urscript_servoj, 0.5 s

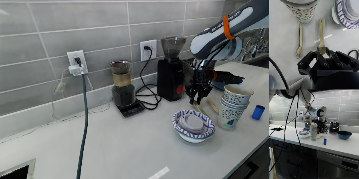R joints -5 41 17 -88 -3 120 1, 654 135 38, -17 14 -98, -17 97 17, 34. Camera 85 400 429, 88 6 -47, 4 -100 -6
servoj([-0.0936, 0.7217, 0.3030, -1.5396, -0.0480, 2.0934, 0.0133])
rq_move(156)

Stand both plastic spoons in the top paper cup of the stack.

servoj([-0.0949, 0.2414, 0.2810, -1.8723, -0.0395, 2.2950, 0.3791])
rq_move(255)
